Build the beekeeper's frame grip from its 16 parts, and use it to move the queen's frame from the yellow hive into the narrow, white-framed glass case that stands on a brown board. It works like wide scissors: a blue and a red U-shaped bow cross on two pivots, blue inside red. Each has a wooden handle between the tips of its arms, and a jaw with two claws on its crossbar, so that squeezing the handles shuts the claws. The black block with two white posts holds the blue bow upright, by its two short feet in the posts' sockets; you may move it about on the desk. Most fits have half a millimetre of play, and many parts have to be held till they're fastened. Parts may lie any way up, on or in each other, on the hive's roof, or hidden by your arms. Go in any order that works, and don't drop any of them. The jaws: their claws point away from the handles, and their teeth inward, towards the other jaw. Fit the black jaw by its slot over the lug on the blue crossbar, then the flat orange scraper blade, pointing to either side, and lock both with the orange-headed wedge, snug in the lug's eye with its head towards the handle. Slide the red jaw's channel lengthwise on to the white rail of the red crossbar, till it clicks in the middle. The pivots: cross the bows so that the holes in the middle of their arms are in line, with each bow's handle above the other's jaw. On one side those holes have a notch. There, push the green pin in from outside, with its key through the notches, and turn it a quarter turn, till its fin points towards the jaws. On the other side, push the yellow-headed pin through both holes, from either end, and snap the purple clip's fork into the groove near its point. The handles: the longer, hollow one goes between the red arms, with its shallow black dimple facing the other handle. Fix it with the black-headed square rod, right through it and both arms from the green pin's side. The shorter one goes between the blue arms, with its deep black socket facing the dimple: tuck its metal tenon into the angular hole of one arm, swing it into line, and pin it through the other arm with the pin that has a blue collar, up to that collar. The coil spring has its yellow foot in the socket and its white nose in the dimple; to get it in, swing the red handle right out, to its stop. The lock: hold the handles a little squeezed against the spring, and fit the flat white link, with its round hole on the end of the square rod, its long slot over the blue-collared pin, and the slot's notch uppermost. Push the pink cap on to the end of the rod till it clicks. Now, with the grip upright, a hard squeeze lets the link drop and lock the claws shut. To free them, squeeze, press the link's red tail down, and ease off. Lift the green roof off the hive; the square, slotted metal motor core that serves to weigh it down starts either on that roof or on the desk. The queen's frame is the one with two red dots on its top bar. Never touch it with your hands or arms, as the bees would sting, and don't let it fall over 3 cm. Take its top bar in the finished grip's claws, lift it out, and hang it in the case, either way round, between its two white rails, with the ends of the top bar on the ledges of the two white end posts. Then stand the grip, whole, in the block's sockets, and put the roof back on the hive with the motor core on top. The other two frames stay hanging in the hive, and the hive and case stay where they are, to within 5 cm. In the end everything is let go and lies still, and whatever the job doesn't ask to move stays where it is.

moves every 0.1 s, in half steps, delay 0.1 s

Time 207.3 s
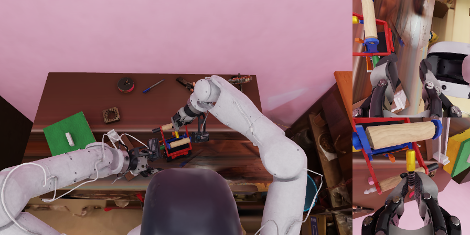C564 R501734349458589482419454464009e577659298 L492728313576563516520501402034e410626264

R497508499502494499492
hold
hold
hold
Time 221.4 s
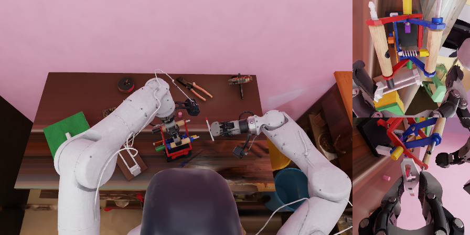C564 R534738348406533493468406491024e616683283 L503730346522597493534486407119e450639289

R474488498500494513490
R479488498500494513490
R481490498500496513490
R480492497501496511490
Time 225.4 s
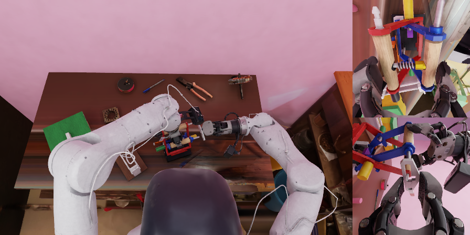C564 R525731347401502483500401490024e608695289 L506735343517598510534504406085e450634285

L501502493509500504481
L501504493509500504484
L499506494506500504486
L500506496504502503489
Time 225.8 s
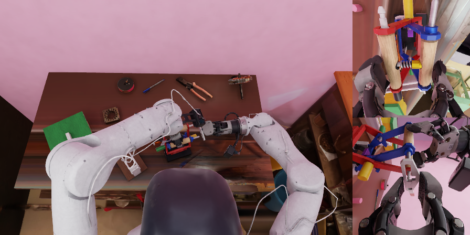C564 R525731347401502483500401490024e608695289 L507734343515598516534510407075e450632283

L498508496501502502490
L499508498498500501491
L497508499498500501491
L497508499
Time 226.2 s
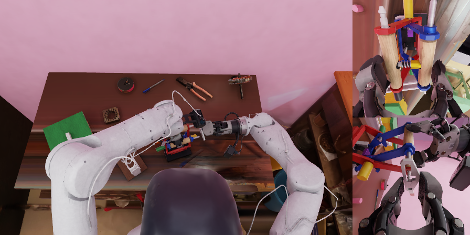C564 R525731347401502483500401490024e607695289 L507734343515598516534510406075e450631283

L498508496
L498508496
L499508498
L499508498
L498508496
L498508496
L498508496
R491502500497500499490 L498508496
R484502499496500497490 L499508498
R485502497496498497490 L499508498
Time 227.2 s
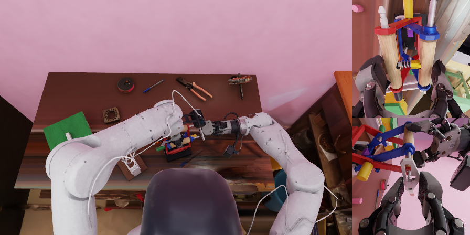C564 R523731347401502483499400491024e607695289 L507734343515598516534510406075e450631283

R489502497 L498508496
R488502495 L498508496
R494502496 L498508496
R493502495 L498508496
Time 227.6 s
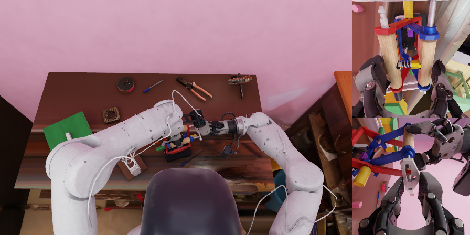C564 R521731346402503482499400492024e607695290 L507734343515598516534510406075e450631283

R491502496 L499508498
R494502496 L499508498
L498508496
L498508496
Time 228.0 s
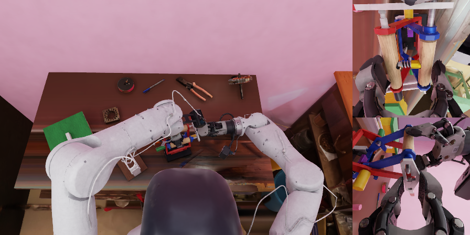C564 R520731345402503482498400492024e607694290 L507734343515598516534510406074e450631283

L498508496
L498508496
L498508496
L498508496
L498508496
L498508496
L498508496
L498508496
L498508496
L498508496
L498508496
R499502498501500497490 L498508496
R497502499 L498508496
R494500496 L498508496
R491502496 L498508496
R488502495 L498508496
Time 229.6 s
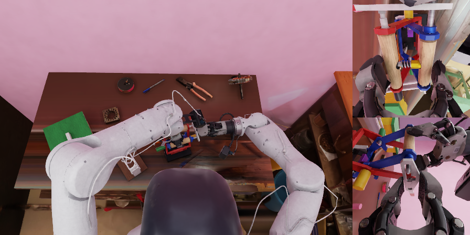C564 R519732345402504483497400492024e607694290 L507734343515598516534510406074e450631283

R487500493 L498508496
R488500490 L498508496
R492502488 L498508496
R497502495 L498508496
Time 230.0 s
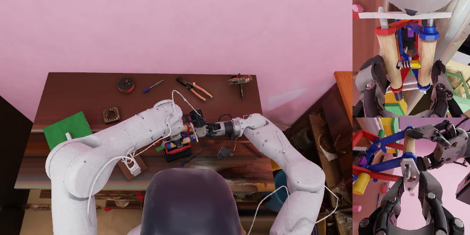C564 R517732344402504483497400492024e607694290 L507734343515598516534510406074e450631283

R498500501 L498508496
R497500504 L498508496
R496500506 L498508496
R496500502 L498508496
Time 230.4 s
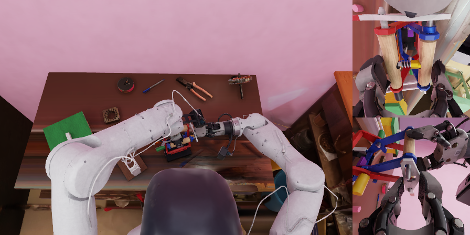C564 R517732345402504482497400491024e607694290 L507734343515598516534510407074e450631283

R497498499 L498508496
R497496499 L498508496
R498496496 L498508496
R498498496 L498508496
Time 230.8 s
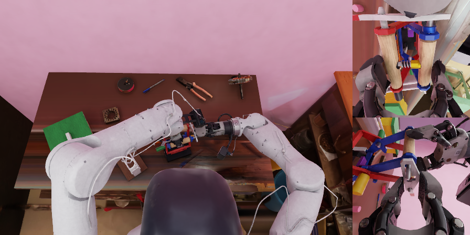C564 R517732345402504483497400492024e607694290 L507734343515598516534510407074e450631283

R496502497 L498508496
R496504497 L498508496
R496508497 L498508496
R496504497 L498508496
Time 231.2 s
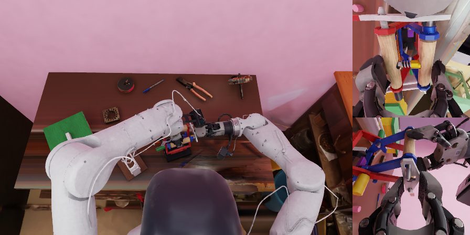C564 R517732345402504483497400491024e607694290 L507734343515598516534510407074e450631283

R496502497 L498508496
R496502497e504508495 L498508496
R496500497e506508495 L498508496
R496500497 L498508496
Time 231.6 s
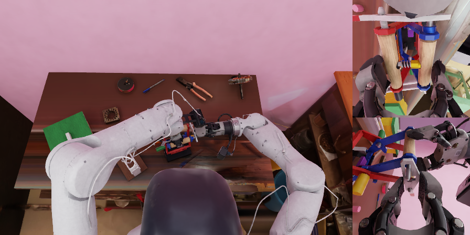C564 R517732345402504482497400491024e607694289 L507734343515598516534510407074e450631283

L498508496
L498508496
L498508496
L498508496
L498508496
L498508496
L498508496
L498508496
L498508496
L498508496
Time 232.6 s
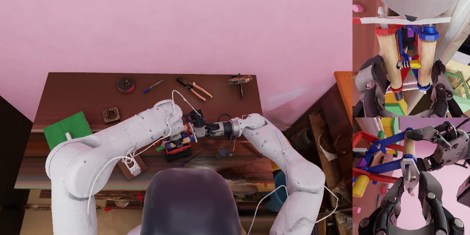C564 R517732344402504482497400492024e607695289 L507734343515598516534510407074e450631283

L498508496
L498508496
R495500498499500503490 L498508496
R489500497498500505490 L498508496
R489500497 L498508496
R492500497 L498508496
R495500498 L498508496
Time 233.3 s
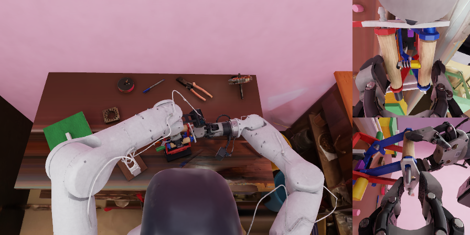C564 R516732344402502483499400492024e607696289 L507734343515598516534510407074e450631283

R496500500 L498508496
L498508496
L498508496
L498508496
L498508496
L498508496
L498508496
L498508496
L498508496
L498508496
L498508496
R497500499500498500514 L498508496
R497500499500498500512 L498508496
R497500499500500500510 L498508496
L498508496
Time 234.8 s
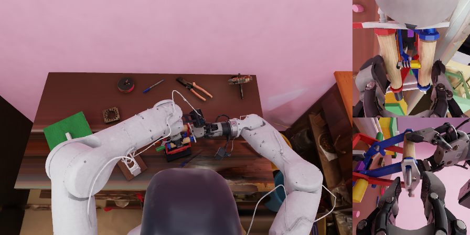C564 R515732344402502482500400492034e606696290 L507734343515598516534510406074e450631283

L498508496
L498508496
L498508496
R524500503 L498508496
R545500508 L498508496
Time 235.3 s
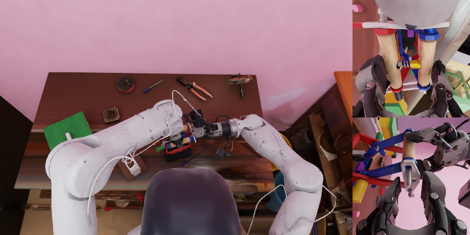C564 R518732344402502481499400492034e607696289 L507734343515598516534510406074e450631283

R558500513 L498508496
R556502514 L498508496
R528500528487512502500 L496512502489498497514
R500498545478524505500 L494516505478496493512
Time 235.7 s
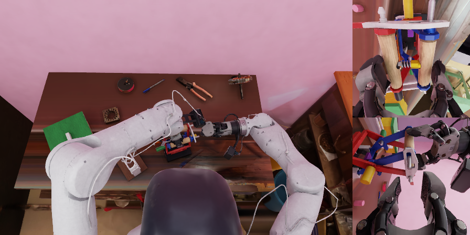C564 R526732348401501485499400495034e608697288 L507734343515598514534508406079e450632284

R488498547476528506500 L494514505484496495523
R487502545473528505500 L498510501495498498515
R489502539475524504500e511512487 L493478495498500501509
R489502535478522505500e511512487 L486444494
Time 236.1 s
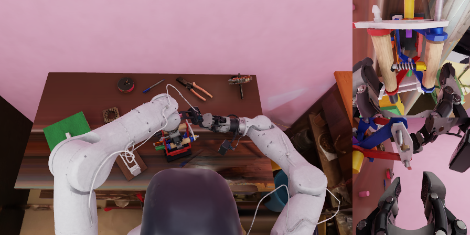C564 R523731358400498505503401513034e610697287 L505735343517598507536500407101e448634286

R492498529484518504500 L487438497
R491498527484516504500 L470450499
R491496536481520503500 L449460497
R492496529484518504500 L448466500
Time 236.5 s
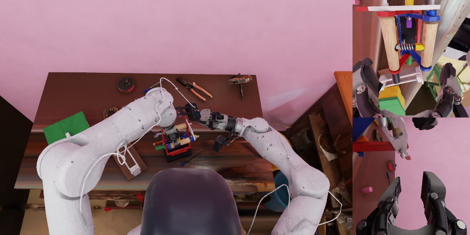C564 R521731366402497521509404527034e612698285 L498723343518598507536500407101e442630282

R492494529484516504500 L447470498e451486483
R491494534482520505500 L440468497e445488481
R490492530486518503500 L449472497
R492496524483516502500 L447472498
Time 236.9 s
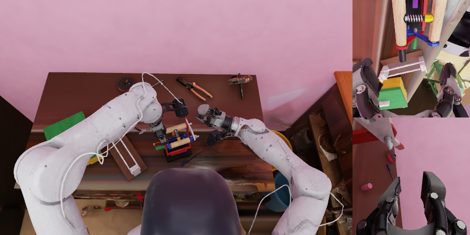C564 R519731372406498533514407535034e612698285 L489718343518598507536501407101e434628279

R495500530481518503500 L439470495
R495500525484514504500 L445472499
R493506526480516501500 L472484499
R493512530473522500500 L492496497
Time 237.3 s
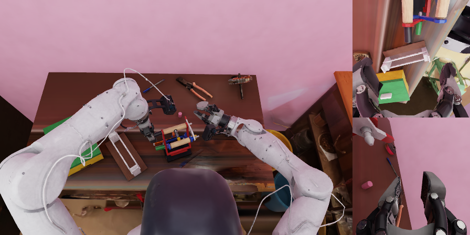C564 R519734380412504547521415548034e613697284 L479714343518598507536501407101e429626276

R490510530472522503500e501506497
R493510530472522503500e499508498
R494514532471524501500
R490514530471524501500
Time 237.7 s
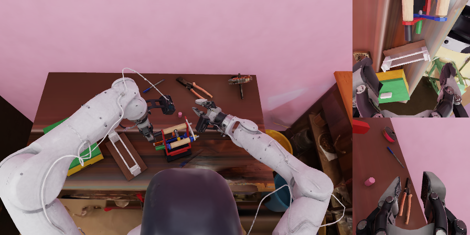C564 R519737388421515560531426560034e612698285 L479714342517598507536501407101e428626275

R488512529472522503500
R489510531472522503500
R488512524471520501500
R483514515470518499500
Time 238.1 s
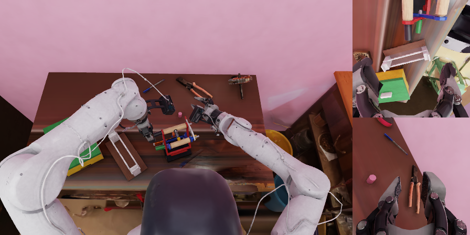C564 R518742394432529567542440568034e609697287 L479714342517598507536501407101e428626275

R482518505470518498500
R481518498468516499500
R479520495468516499500
R480520497468516499500e476508515
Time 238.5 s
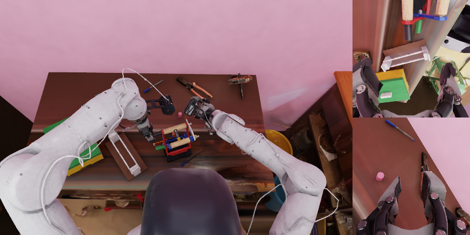C564 R516748394441545567549455574034e606697290 L479714342517598507536501407101e428626275

R480520497468516499500e472510515
R482524496468516499500
R484526495468516499500
R483524497468516499500
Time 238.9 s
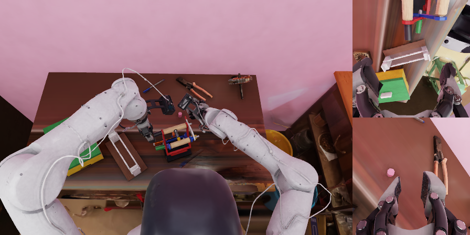C564 R514755392450562560558472577034e600697293 L479714342517598507536501407101e428626275

R485520501468518499500
R484520499468518499500
R484520499470516498500
R485518501474514498500
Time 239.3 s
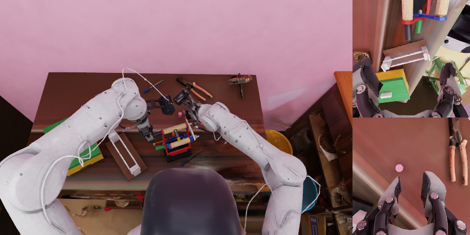C564 R512761391458576549567489574034e591697297 L479714342517598507536501407101e428626275

R487510502481510498500
R487506497487506500500
R487504493487506500500
R488506490487504500500
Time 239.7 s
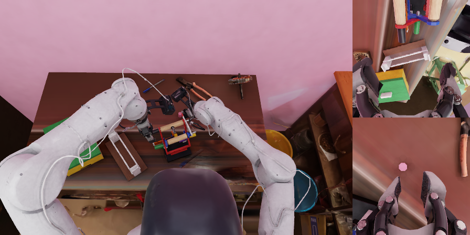C564 R511764390462583541571498570034e584697299 L479714342517598507536501407101e428626275

R486504491489504501500
R487506493489504501500
R487504493489504501500
R489500497
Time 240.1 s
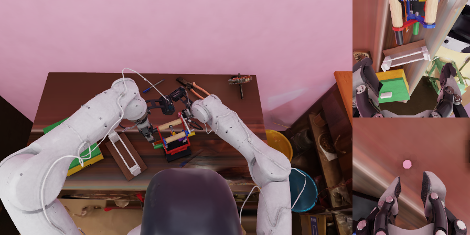C564 R510766388464586536573502568034e581697300 L479714342517598507536501407101e428626275

R490496498
R493496499
R493496499
R493496499
R493496499
R493496499
R493496499
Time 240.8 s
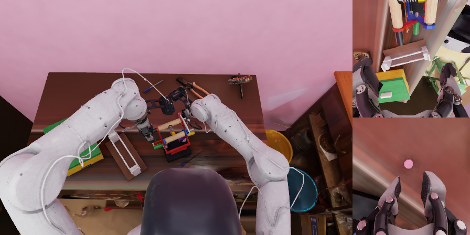C564 R510766388464586536574503568034e580697300 L479714342517598507536501407101e428626275

R496498500
hold
hold
hold
R490518507
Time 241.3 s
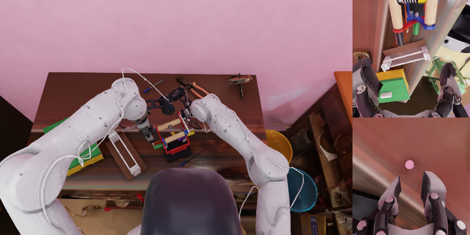C564 R509765388463586536573503568034e579697301 L479714342517598507536501407101e428626275

R484534513
R485544510
R492542506
R497526504
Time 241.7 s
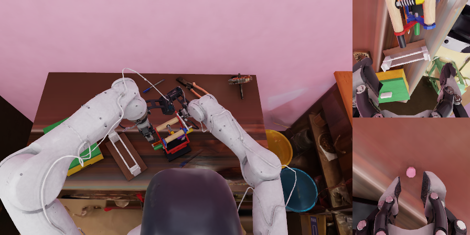C564 R506771391463585536573503568034e573699301 L479714342517598507536501407101e428626275

R498522501
R497520504
R497522504
R497520504
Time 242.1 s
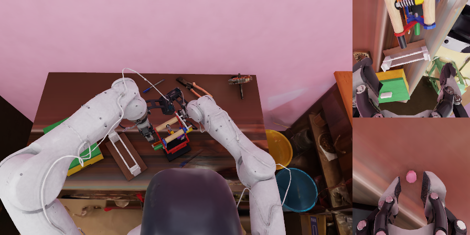C564 R505774391463585536573503568034e570700301 L479714342517598507536501407101e428626275

R497520504
R499520503
R499518503
R500514500501500497466
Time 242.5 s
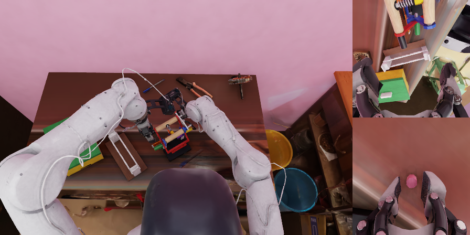C564 R504776393463585536573504568034e567701301 L479714342517598507536501407101e428626275

R502508499501500497466
R501506497499500498479
R504506498499500498484
R504506498499500498484
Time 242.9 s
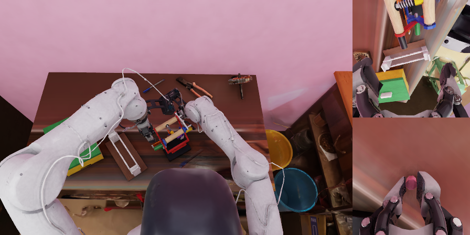C564 R504776393463586536573503568017e566701301 L479714342517598507536501407101e428626275

R504506498499500498484
R503506496
R503506496
R503506496
R505506497
R505506497
R505506497
R505506497
R505506497
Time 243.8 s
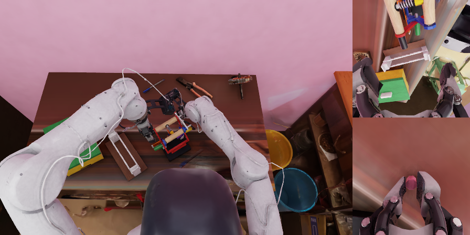C564 R504776393463586536573503568017e566701301 L479714342517598507536501407101e428626275

R504506500
R504506500
R505506497
R505506497
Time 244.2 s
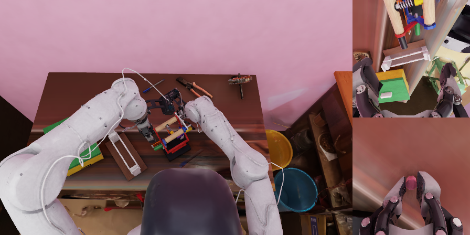C564 R504776393463586536573503568017e566701301 L479714342517598507536501407101e428626275

R504506498
R504506500
R505506497
R505506497
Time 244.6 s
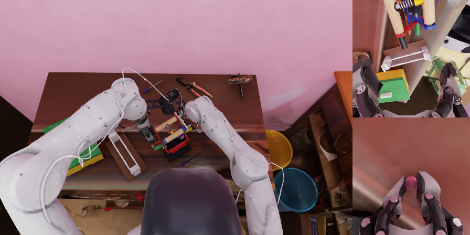C564 R504776393463586536573503568017e566701301 L479714342517598507536501407101e428626275

R504506498
R504506500
R506506499
R506506499
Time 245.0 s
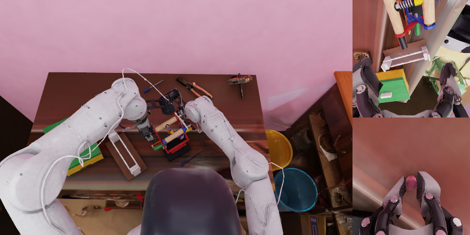C564 R504776393463586536573503568017e566701301 L479714342517598507536501407101e428626275

R505506497
R505480497498500501490 L500506500504500487460
R507456496 L500514500510500472460
R519442493495502516490 L496524497510498468460
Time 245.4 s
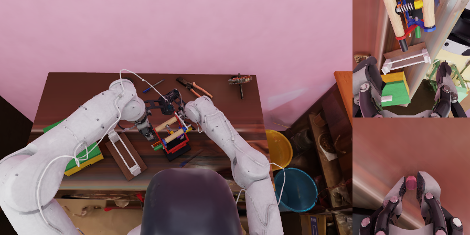C564 R504772391461586534573506568017e572700300 L480715343530595512535501407065e421628274

R529444483489502531490 L497528495508498467460
R544458475486504534490 L496532493508498467471
R544466473484504535490 L495536494508498467485
R540472468484504535490 L496536493508498467500
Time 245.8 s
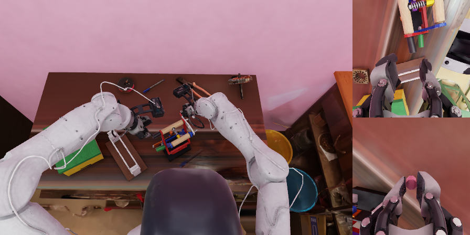C564 R509761385441576527569530565017e585700298 L480720343551584520536500407031e407634271

R544472473484504535490 L495536494509498469500
R544472471484504535490 L495536494507498470500
R544472473482504536490 L496536493506498468500
R544474471482504536490e544532468 L497526495503500480500e464544496
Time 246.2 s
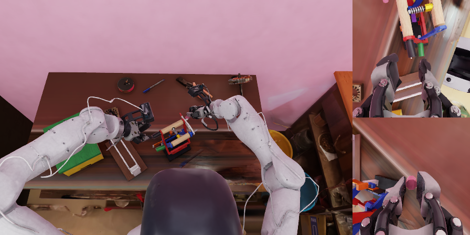C564 R514754380425563520561552560017e595704293 L479725343567570525536499407031e399641269

R544474473484504535490e539534466 L497514495499500494500e484522499
R544474471484504535490
R544472471484504535490
R544474471482504536490
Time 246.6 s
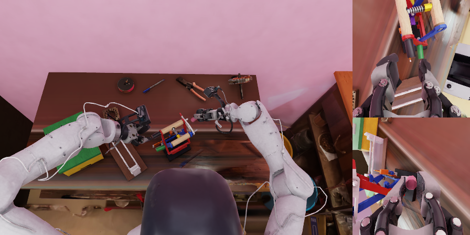C564 R521746374412544516545572553017e603709288 L479726342569568525536498407031e395646269

R544474471482504536490
R544476473483506533490
R544476473483506533490
R537476472484504535490
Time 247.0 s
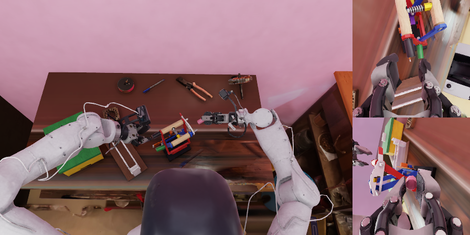C564 R529737367403518514522588541017e608713281 L479726342568569525536498407031e395646269

R533476472484502535490
R519478477482502534490
R509480482482504534490
R486488491488504524490
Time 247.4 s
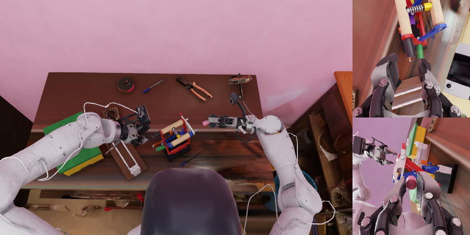C564 R532730363401497514502595531017e609717278 L479726342568569525536498407031e395646269

R472498499492502515490
R470496502495500512490
R478500505496500509490
R485500506496502506490
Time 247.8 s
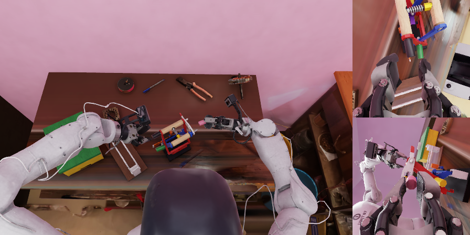C564 R527729363402489515493596528017e607720277 L479726342568569525536498407031e395646269

R487500505
R487500502497502504490
R487500502496500505490
R487502500496500506490
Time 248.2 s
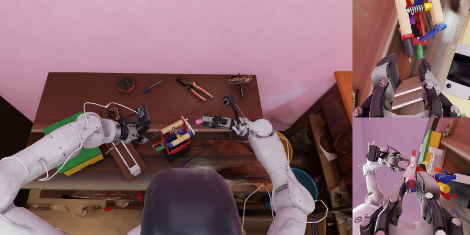C564 R524728364402486516490596526017e606721278 L479726342568569525536498407031e395646269

R490502503
R496502502
hold
R503502501
